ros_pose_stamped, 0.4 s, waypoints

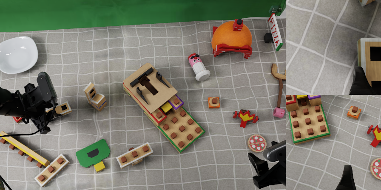R 243 -249 169, 66 24 -71, 34 -94 0, 57. L 427 264 42, 17 -47 -87, -94 -35 0, 31. Camera 94 41 929, 38 -3 -92, -7 -100 0
right_pose: {position: {x: 0.2435, y: -0.2493, z: 0.1689}, orientation: {x: -0.912, y: -0.161, z: -0.372, w: 0.067}}
right_gripper: {position: 0.0571}
left_pose: {position: {x: 0.4274, y: 0.2644, z: 0.0422}, orientation: {x: 0.793, y: -0.552, z: 0.211, w: 0.149}}
left_gripper: {position: 0.0307}

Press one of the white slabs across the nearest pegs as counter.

right_pose: {position: {x: 0.2466, y: -0.2475, z: 0.1708}, orientation: {x: -0.913, y: -0.148, z: -0.372, w: 0.079}}
right_gripper: {position: 0.0971}
left_pose: {position: {x: 0.4241, y: 0.2624, z: 0.0517}, orientation: {x: 0.794, y: -0.548, z: 0.214, w: 0.151}}
left_gripper: {position: 0.0177}
